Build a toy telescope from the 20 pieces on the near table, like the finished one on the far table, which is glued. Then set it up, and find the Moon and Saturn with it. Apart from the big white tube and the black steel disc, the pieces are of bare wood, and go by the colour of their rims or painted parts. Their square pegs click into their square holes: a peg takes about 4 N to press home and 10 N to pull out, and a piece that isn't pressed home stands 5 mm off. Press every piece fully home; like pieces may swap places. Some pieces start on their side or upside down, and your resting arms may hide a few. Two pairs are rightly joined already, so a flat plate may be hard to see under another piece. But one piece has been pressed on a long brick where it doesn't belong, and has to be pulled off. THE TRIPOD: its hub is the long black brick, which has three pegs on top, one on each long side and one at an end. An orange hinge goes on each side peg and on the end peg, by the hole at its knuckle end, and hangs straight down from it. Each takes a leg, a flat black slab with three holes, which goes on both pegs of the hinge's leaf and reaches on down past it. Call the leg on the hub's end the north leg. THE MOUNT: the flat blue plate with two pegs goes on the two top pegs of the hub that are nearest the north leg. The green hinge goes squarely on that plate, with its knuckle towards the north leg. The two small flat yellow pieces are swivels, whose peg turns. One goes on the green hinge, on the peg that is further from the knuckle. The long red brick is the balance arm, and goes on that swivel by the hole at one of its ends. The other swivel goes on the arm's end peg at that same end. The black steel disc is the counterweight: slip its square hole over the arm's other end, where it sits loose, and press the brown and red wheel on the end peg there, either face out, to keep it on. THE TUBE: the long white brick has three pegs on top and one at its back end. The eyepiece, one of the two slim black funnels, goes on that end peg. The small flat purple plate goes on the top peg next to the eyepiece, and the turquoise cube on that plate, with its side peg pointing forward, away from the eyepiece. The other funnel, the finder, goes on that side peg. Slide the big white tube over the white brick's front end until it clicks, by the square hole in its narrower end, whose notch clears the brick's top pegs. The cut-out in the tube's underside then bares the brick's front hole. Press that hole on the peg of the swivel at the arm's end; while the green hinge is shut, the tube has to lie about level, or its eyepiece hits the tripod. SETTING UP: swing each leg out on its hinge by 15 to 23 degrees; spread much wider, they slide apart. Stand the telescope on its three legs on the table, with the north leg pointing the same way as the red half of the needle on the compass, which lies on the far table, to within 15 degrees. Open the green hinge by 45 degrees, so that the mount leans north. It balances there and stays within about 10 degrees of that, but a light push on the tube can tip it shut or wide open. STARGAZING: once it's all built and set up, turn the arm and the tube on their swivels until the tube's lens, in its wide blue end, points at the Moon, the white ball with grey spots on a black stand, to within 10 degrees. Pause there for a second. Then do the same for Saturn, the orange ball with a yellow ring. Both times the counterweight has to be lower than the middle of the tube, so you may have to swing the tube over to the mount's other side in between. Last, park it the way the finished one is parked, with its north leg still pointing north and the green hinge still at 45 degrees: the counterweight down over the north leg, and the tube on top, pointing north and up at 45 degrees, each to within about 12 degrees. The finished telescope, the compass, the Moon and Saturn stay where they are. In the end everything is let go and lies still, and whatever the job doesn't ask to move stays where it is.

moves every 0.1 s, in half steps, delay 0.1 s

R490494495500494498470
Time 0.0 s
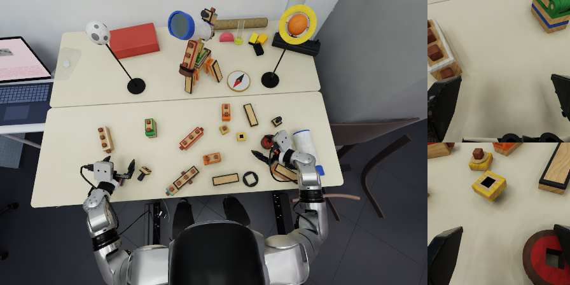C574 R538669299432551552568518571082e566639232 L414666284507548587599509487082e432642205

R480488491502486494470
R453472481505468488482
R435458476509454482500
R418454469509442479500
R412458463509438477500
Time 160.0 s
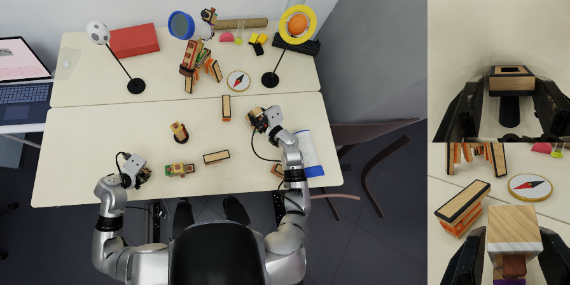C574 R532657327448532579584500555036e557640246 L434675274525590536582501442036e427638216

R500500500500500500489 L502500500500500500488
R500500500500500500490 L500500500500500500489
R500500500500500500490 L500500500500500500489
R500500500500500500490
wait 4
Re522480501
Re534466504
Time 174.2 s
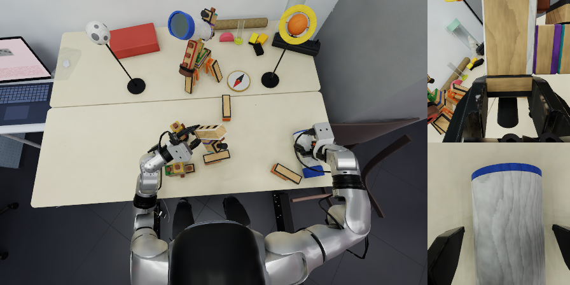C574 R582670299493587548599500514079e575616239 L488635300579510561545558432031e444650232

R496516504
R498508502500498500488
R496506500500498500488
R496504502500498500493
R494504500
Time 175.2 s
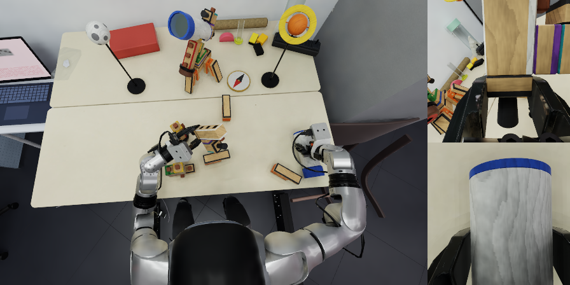C574 R582672299493587548599500515060e574618240 L488635300579510561545558432031e444650232

R498500502500500500489
R498500500500500502489
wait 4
Le474486500
Le450468501
L506500496e436452502
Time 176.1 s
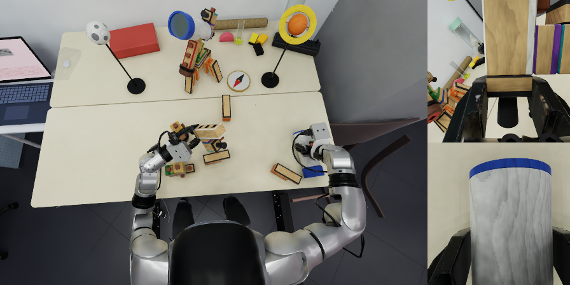C574 R582672299493587548599500515060e574618240 L487634301578510562545560433031e442648232

L508500496e448456505
hold
L496504502
L492502506
L490502503
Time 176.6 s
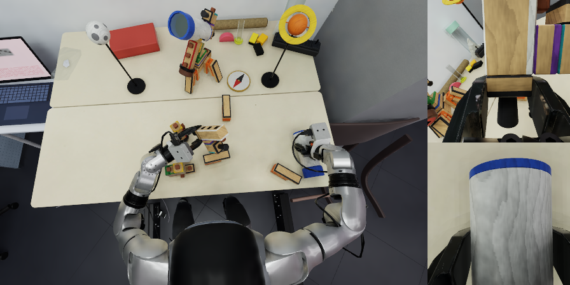C574 R582672299493587548599500515060e574618240 L489634300580509560544558432031e435643233

L494500504
hold
hold
hold
hold
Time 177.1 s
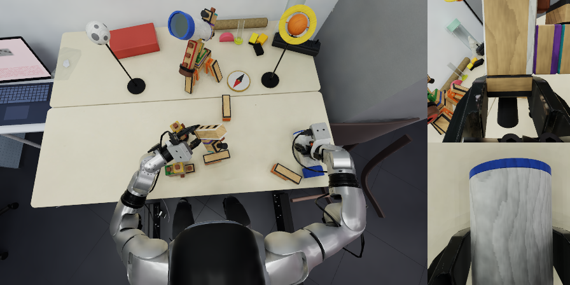C574 R582672299493587548599500515060e574617240 L488635301579510561545558432031e433642233

hold
R502484506502498498490 L500498500
R499468512506496496490 L500496500
R498438538519488487490 L500494500498498498490
R494414564533480480490 L500492500
R491394584546472471490 L502488498498498494490
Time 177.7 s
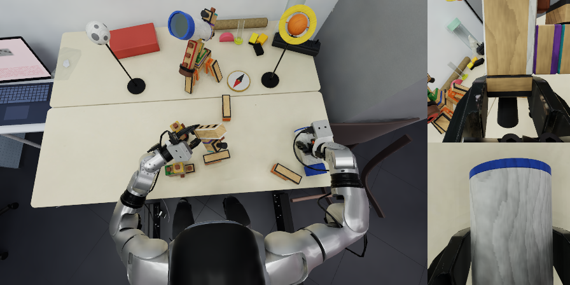C574 R581667302493585553598496519060e575616240 L488634301579510561545558432031e433641233

R489386591552470465490 L500484500500498494490
R479378589554468463490 L500480500500498492490
R473374585554466465490 L500480498500498492490
R466370572554466463490 L502478498501498490490
R458368562554466463490 L502476500499496490490
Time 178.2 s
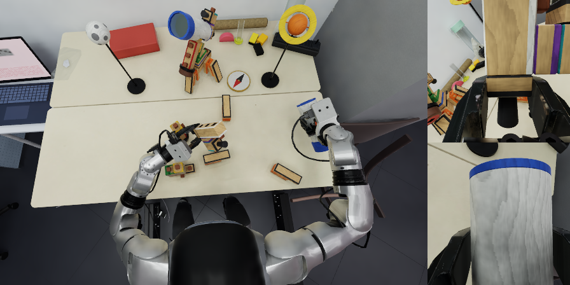C574 R577643321495561579587464533060e574612242 L488631301578507562549555432031e433642233

R449368549552466461490 L502478500499496488490
R443362543552464463490 L502476500499496488490
R438362532552464461490 L502478498499496488490
R433366522552464461490 L500480498499496488490
R423370508552466459490 L500480498499496488490
